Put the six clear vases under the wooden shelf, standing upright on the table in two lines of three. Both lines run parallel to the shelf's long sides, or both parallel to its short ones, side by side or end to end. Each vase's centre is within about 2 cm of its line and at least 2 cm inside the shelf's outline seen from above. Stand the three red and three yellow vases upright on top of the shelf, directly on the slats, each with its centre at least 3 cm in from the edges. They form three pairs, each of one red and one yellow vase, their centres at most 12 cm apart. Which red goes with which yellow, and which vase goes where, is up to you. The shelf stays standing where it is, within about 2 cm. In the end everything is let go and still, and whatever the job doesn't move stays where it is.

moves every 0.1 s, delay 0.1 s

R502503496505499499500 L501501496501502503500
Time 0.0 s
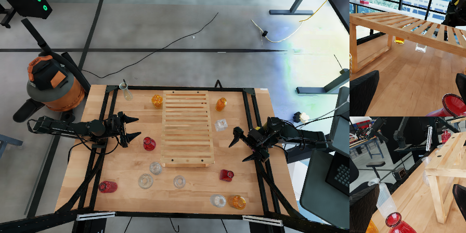C566 R568685287417509445450528582080 L455695325596514526528483406080

R504506492510498498500 L502501492502505506500
R505508490513498498500 L503502490502506507500
R505509491513497498500 L503503489503507507500
R505510491512497498500 L501503490503507506500
R505510492511497497500 L500504490503507507500
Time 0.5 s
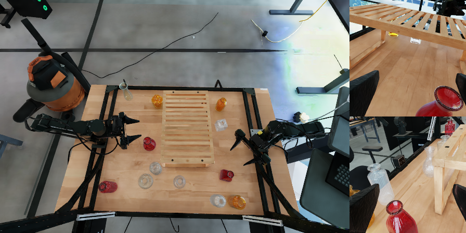C566 R570689283420521444446515583080 L456695321596522519522488403080

R505510492511497497500 L500505490503508506500
R505510494510497498500 L499505490504508505500
R503507495506498499500 L499504494502505503500
R502506497505499499500 L499502495502504503500
R503507495506498498500 L498503494503505504500
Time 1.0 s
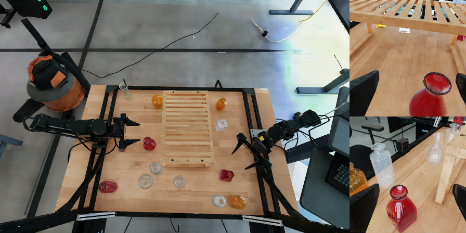C566 R572693279423532445442504582080 L455697317595530509511494401080

R503507495505498498500 L498503493503505504500
R503507497504498498500 L497503494502505504500
R502506497503499497500 L497502496502504504500
R502506497503499497500 L497503496502504504500
R502505497503499498500 L498502496502504504500
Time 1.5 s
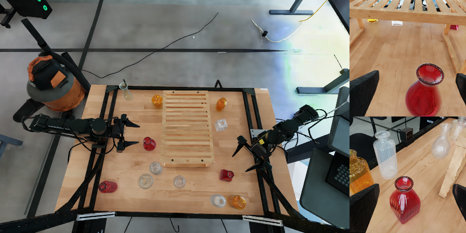C566 R574697277427540445440500580080 L454698314593536503504498400080

R502505498 L498502496501503504500
R502504497501499498500 L498501497500503503500
R501504499 L497502497500503503500
R501504499502499498500 L498502497500502503500
R502505498 L498502497501502503500
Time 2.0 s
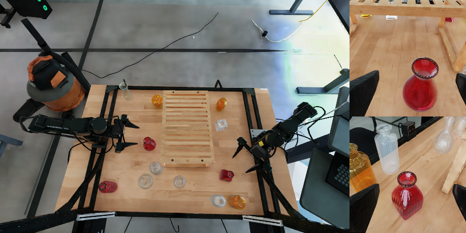C566 R575699276429543445439501579080 L453699312591541498498500400080

R501504498501500499500 L498502498501502503500
R501504499 L499502499
R501502499501500499500 L499501498500502502500
R501503499502500498500 L498501498500502502500
R501504499 L498501497500502503500
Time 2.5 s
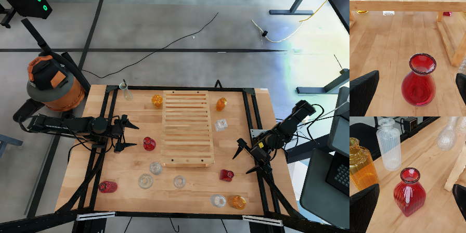C566 R576700275430546445438500579080 L452700311589545496496500400080

R501504499501500498500 L498502498500502503500
R501504498 L498502498500502503500
R501504499501500498500 L498502498500502503500
R502504499 L498502497501502502500
R501502499 L499502498
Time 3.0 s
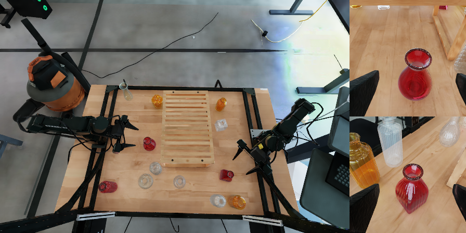C566 R576702275431548446438500579080 L451700310587549493492500400080

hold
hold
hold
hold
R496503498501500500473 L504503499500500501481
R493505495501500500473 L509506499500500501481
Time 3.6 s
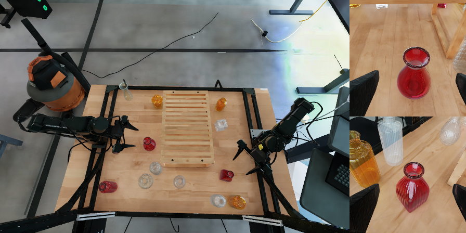C566 R576702275431549446438500579080 L451701310587550493491500400080

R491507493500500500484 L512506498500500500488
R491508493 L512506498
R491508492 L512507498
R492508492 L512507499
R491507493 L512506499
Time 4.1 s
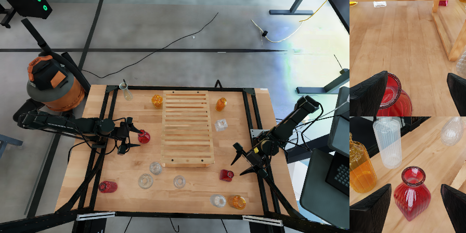C566 R572705272431549447439500579054 L456704309586550493491501400062

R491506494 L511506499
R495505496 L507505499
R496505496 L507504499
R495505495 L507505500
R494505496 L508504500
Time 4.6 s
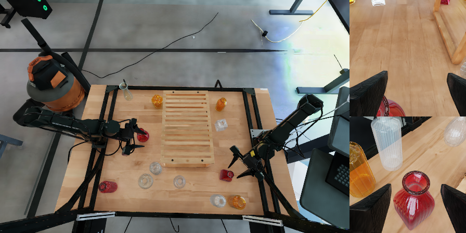C566 R569708268432549446438500579054 L462707309586551493491501400062

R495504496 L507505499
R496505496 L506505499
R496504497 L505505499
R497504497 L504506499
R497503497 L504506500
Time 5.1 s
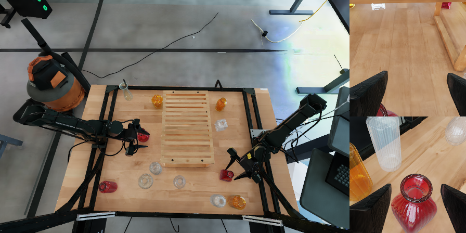C566 R566711267432550447439500579054 L465707308587549493491501400062

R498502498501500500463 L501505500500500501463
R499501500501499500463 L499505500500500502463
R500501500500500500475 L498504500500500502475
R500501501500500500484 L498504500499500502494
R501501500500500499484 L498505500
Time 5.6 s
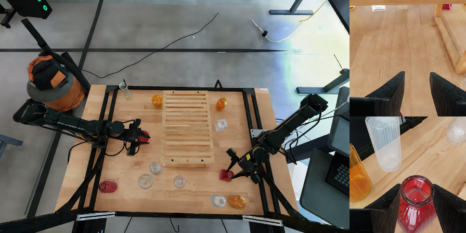C566 R565711266432551447438500579033 L467707308587548493492501400025

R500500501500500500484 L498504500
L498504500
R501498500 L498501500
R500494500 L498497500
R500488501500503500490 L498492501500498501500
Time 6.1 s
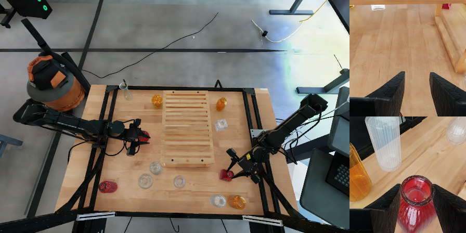C566 R566712266432551447438500579033 L467707308587549493492501400025

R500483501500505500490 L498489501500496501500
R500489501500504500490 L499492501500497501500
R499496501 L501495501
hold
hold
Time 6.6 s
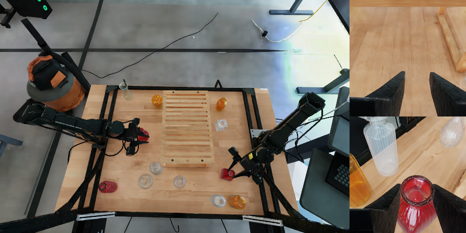C566 R565707267430551451442500582033 L466706309585552496495501400025

hold
L497494503500500500540
L494490506500501501540
L490491507500501502540
L490491506500501502523
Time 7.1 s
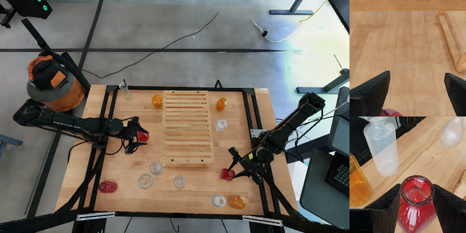C566 R565707267430551451442500582033 L464703310585553496494501400062

L493495503500500501511
L493497504500500501500
L490499505
L488499506500499502500
L488500505
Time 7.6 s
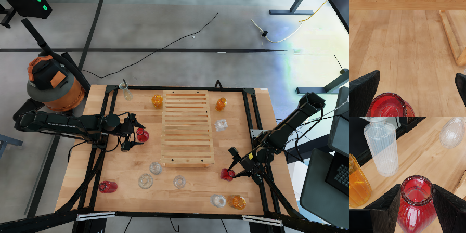C566 R565707267430551450442500582033 L460701313583555495494500400079

L487500505500499502500
L487500506
L488501505500500502500
L488500506
L488500506500500502500
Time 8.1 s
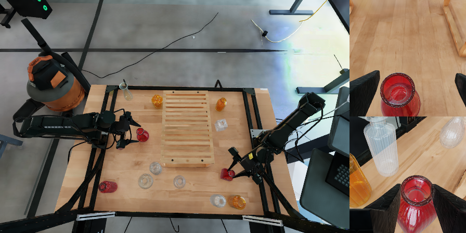C566 R565707267430551450442500582033 L453701316582558497496500400079

L488501506
L493500503
L494501502500500501500
L492502503500500502500
L492501505
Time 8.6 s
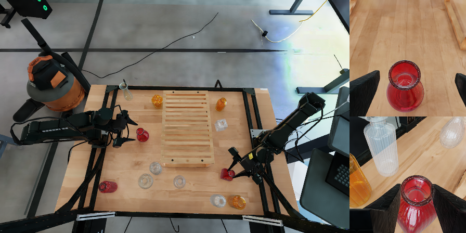C566 R565707267430551450442500582033 L449702318580560497496500400079

L493501503500500501500
L494501503
L494500503500500501500
L494500502
L495500502
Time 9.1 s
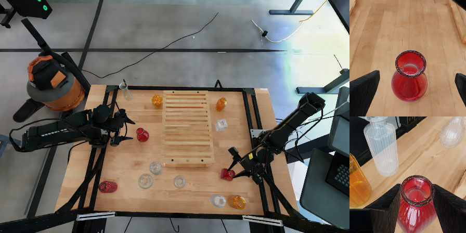C566 R565707267430551450442500582033 L446702320579561497497500400079

L495501502500500501500
L495500502
L496500502
L496500502501500501500
L497500501
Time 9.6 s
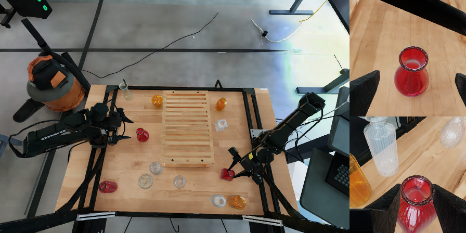C566 R565707267430551450442500582033 L443701321579561497497500400079

L496500501
L496501502
L496500502500499501500
L496500502
L495500502
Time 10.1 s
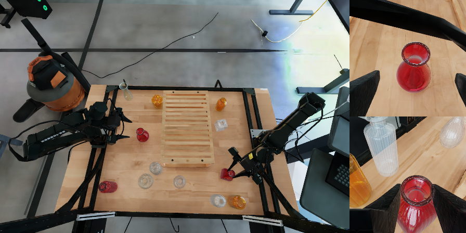C566 R565707267430551450442500582033 L441702322578562498497501400079

L496500502
L498500501
hold
hold
hold
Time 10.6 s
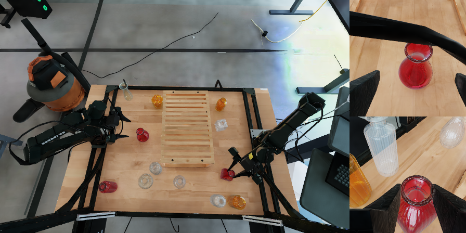C566 R565707267430551450442500582033 L440702323578562499498501400079

hold
L504503499499500501482
L509505498500500500482
L512507497500500500488
L512507498
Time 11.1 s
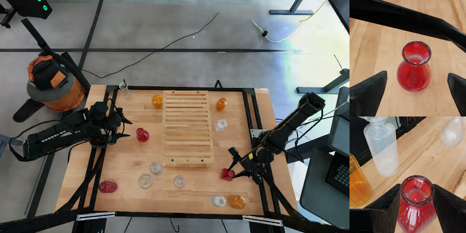C566 R565707267430551450442500582033 L442703322578562498497501400062

L512507498
L512508499
L512507500
L511507500
L507504500
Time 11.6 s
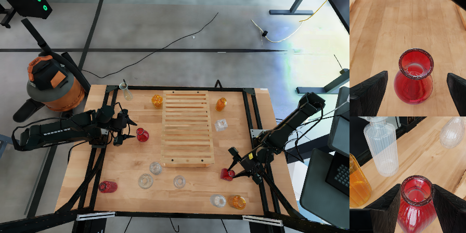C566 R565707267430551450442500582033 L448706321578562498497501400061

L507504500
L508505500
L508505499
L507504500
L506504500
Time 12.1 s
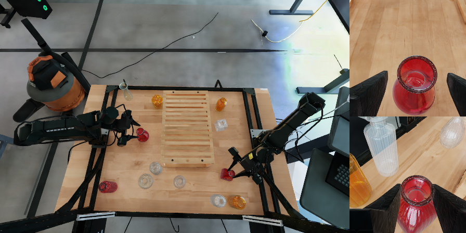C566 R565707267430551450442500582033 L452708321578562498497501400061

L505504500
L505503500
L505503500
L503502500500500499463
L501502500500500500463
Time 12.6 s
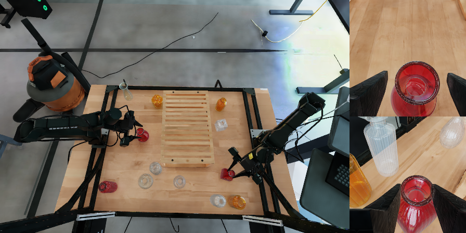C566 R565707267430551450442500582033 L455710321578563498497501400055

L500501500500500500476
L500500500500500500483
L500500500500500500483
L500500500500499500483
L500497501
L499494500
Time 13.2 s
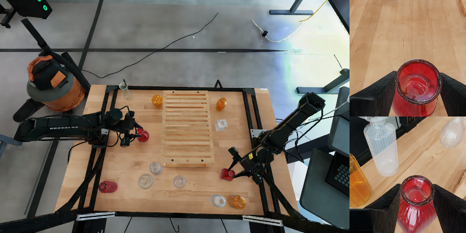C566 R565707267430551450442500582033 L455711321577563498497501400042

L500488502500498500490
L501484501499497500490
L501489501
L501496501
hold
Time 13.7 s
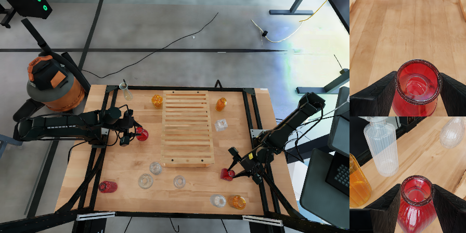C566 R565707267430551450442500582033 L455706321577564500500500400042

hold
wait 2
R500493501500502500490 L501492501501499500490
R499484503500505500490 L501484502500497500490
R499475509500508500490 L504473506500495499490
R498470514500510500490 L508467511500494499490
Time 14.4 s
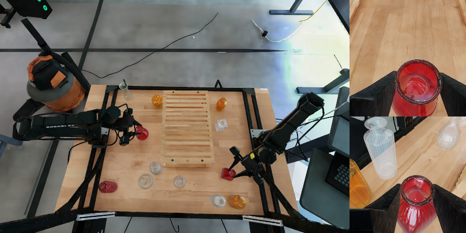C566 R565703268428551453445499584033 L456702322577564502502500400042

R496464523500510500490 L513460516500494500490
R494461528500510500490 L516457520500494500490
R492459532500510500490 L518456522500495499490
R492459532500509500490 L519457522500496499490
R490460533500509500490 L522458522500496500490
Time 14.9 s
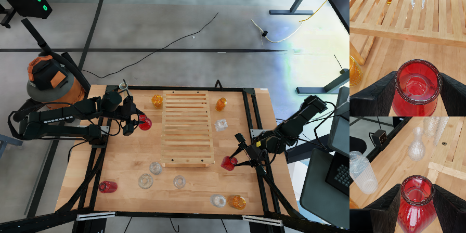C566 R562684280421551467461499592033 L463682331577563510513500401042

R488461533500508500490 L523459522500495500490
R486467530500508500490 L523465520501495500490
R485471528500507500490 L523470519501496500490
R486480523500506500490 L520479515500497500490
R488485519500505500490 L517484512
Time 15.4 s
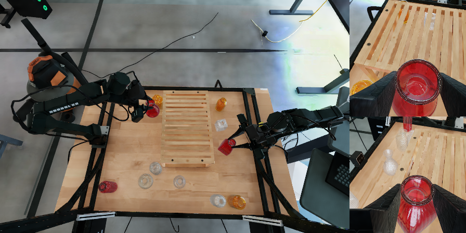C566 R556666295416550478475500597033 L475665341576563516519501402042

R490492512500503499490 L513490508500498500490
R491492511500503500490 L510492506
R492494510500502500490 L509494505
R492494510500503500490 L509495506500499500490
R491494510 L509495505
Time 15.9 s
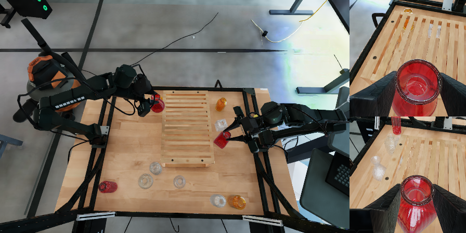C566 R551662302416551483480500598033 L481660345575563517522501402042

R491495509500502499490 L509495505500498499490
R490496511500503500490 L509496505
R490496509500503500490 L510496506
R490497511500503500490 L510496506500499500490
R490497510500503500490 L510497505
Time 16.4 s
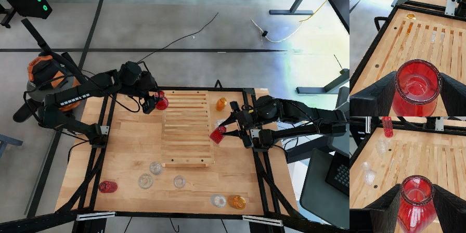C566 R546660306415551487485501599033 L485659347575563519524500403042

R490498510500503500490 L510497505500498500490
R490498509500503500490 L510497505
R490498510 L510498505
R489498510500503500490 L510498505500499500490
R489499510500503500490 L511498505
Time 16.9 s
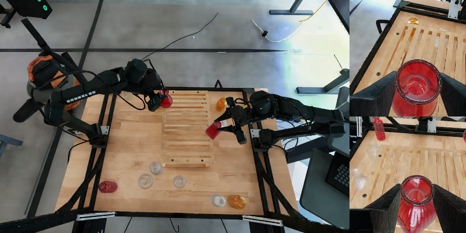C566 R542659311415551491489501599033 L490658350575563520525501403042

R489499509500503500490 L510498505500498499490
R489500510500503500490 L510500505
R490500510500503500490 L510500505500498500490
R489501510500503500490 L511500505
R489500510500503500490 L511500505500498500490
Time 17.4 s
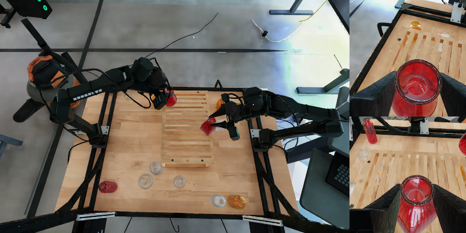C566 R536659316414551495495500600033 L496658353575563521527500404042

R489501510500504500490 L510502506
R489501509500504500490 L510502505500498500490
R489503509500504500490 L509503505500497500490
R490504509500504500490 L509504504
R493503506500503500490 L506502503
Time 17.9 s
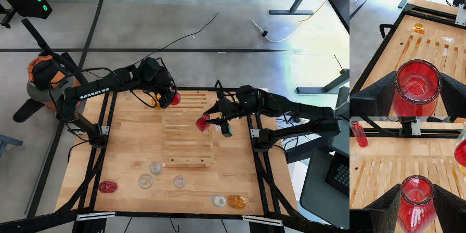C566 R530660321414551501501500600033 L501659355574563524531500405042

R494504504500503500490 L505503503500498499490
R494505505500504500490 L505504503
R494506505500504499490 L505505502500498500490
R495506504500504499490 L503505501
R495506503499504500490 L502505501500498500490
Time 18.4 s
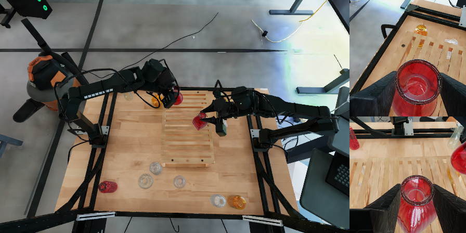C566 R527661323414551506506499600033 L503661356573563526533500405042

R496506503499505500490 L503505501
R496506503500504500490 L502505501
R497506502 L502504501
R498506501 L501505500
R499506500 L501504500
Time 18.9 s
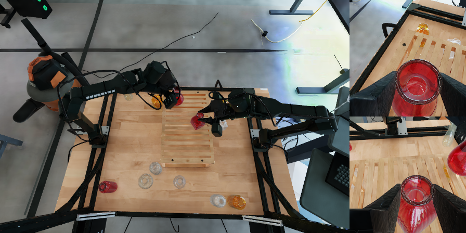C566 R525664325415551511512500599033 L504664357573563527534501406042

R499506500 L501503500
R498504500500501500490 L501503500
R498505501 L500503500
R499503500
R500504501 L500502500
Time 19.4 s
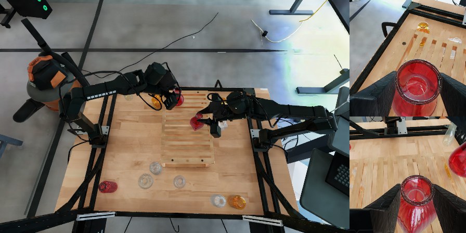C566 R525666325415551511513500599033 L505666357573563527534501406042

R500505500 L501502500
R500505500 L500503500
R500505500 L500503500
R500504500 L500503500
R500504500 L500503500
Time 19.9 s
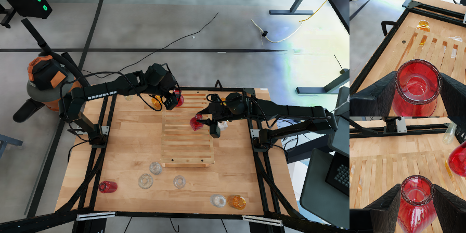C566 R525668325415551512513500599033 L505667357573563527534501406042

R500504500 L500502500
R500503500 L500501500
R500502500
hold
hold
